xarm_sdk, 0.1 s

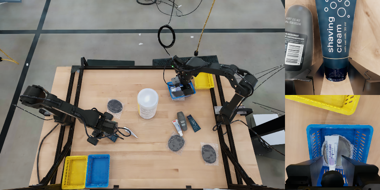R 201 -225 55, 1 5 -100, -97 -25 -2, 38. L -68 241 27, -1 -1 -100, -88 47 0, 28. Camera -280 15 1011, 41 0 -91, -1 -100 0
right.set_servo_cartesian([201.3, -225.0, 55.1, -179.0, 2.4, -75.7])
right.set_gripper_position(406)
left.set_servo_cartesian([-67.6, 241.1, 26.9, 180.0, -0.6, -118.1])
left.set_gripper_position(295)

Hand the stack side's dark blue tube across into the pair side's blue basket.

right.set_servo_cartesian([172.5, -220.1, 103.8, -171.3, 6.4, -74.8])
right.set_gripper_position(605)
left.set_servo_cartesian([-70.6, 222.3, 57.8, 183.7, -8.0, -118.3])
left.set_gripper_position(0)
